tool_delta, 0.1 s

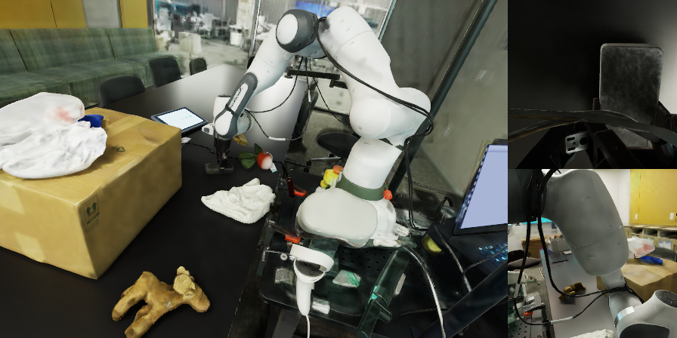R -61 626 989, 0 100 0, 31 0 -95, 51. Camera 647, 8 52 85, 99 -16 0

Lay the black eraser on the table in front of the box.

R497508459499500500460
